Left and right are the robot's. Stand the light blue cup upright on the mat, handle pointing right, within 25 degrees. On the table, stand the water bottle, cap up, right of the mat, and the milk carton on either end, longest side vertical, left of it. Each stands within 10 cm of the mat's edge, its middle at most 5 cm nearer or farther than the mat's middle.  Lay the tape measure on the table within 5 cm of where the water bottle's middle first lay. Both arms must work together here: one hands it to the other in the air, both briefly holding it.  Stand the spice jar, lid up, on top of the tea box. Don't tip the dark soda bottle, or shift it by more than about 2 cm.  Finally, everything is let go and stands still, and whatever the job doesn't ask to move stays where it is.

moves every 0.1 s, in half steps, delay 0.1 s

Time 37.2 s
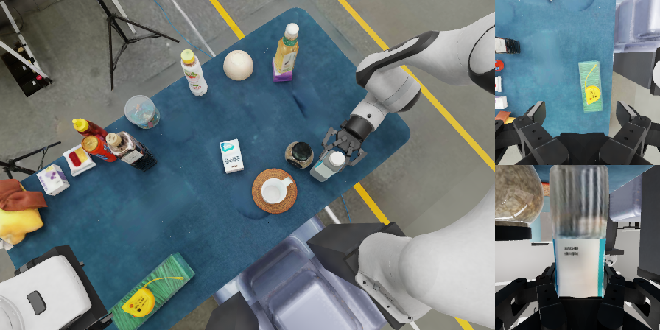C577 R560712295438514423578500437050e608590304 L438620224501600501559501419085e506537127

R492532504
R493528502
R496530502
R496532502
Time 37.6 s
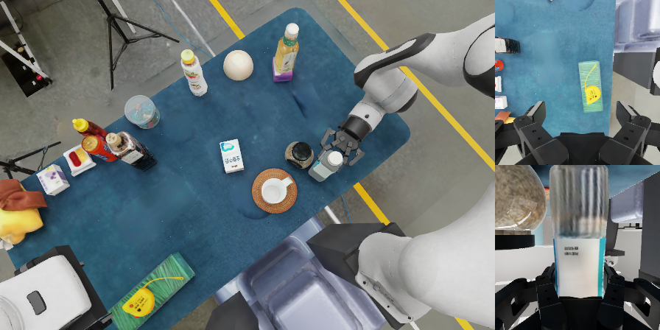C577 R560714295438514423578500437050e608593305 L438620224501600501559501419085e506537127

R496530502
R496530502
R497532500
R497530500
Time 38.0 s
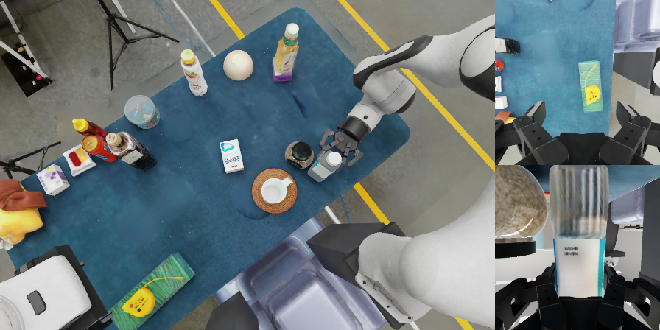C577 R560716295437513423578500437050e608595305 L438620224501600501559501419085e506537127

R497532500
R499534502
R499534502
R499534502
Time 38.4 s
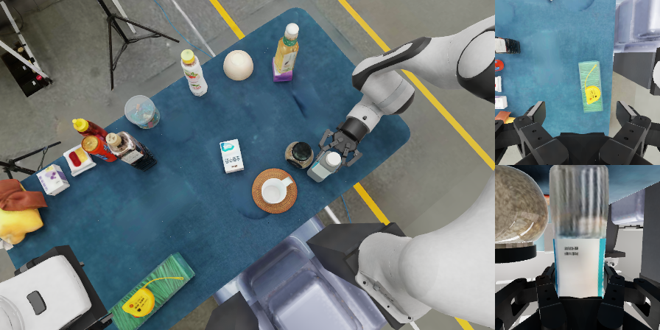C577 R560717296437513423578500437050e608596306 L438620224501600501559501419085e506537127

R497534500
R497534500
R497534500
R500500500500500500490
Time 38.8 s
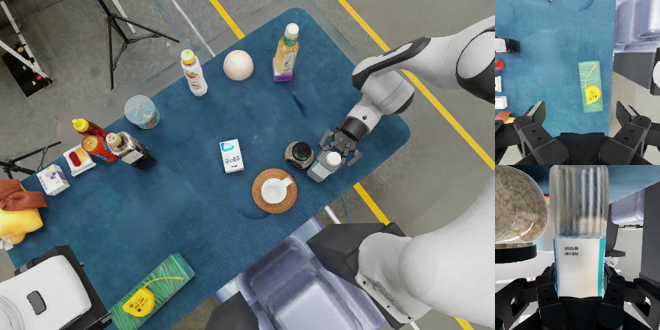C577 R560717296438512423578500437050e608597306 L438620224501600501559501419085e506537127

hold
hold
hold
R500500500500500500526
R500500500500500500526
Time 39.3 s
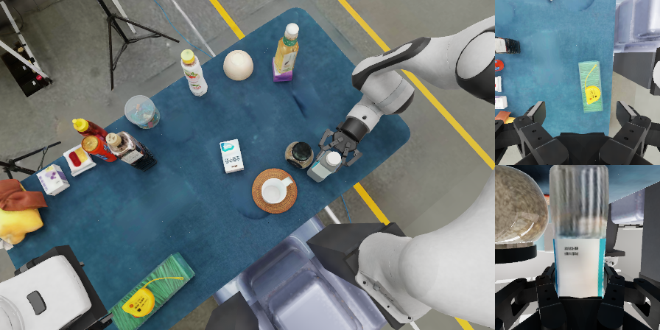C577 R560717296438512423578500437050e608597306 L438620224501600501559501419085e506537127

R500500500500500500526
R500500500500500500519
R500500500500500500511
hold
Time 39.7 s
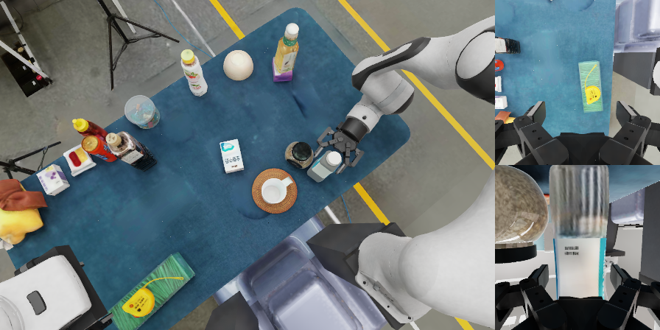C577 R559717296438512423578500437076e608597306 L438620224501600501559501419085e506537127

hold
hold
hold
hold
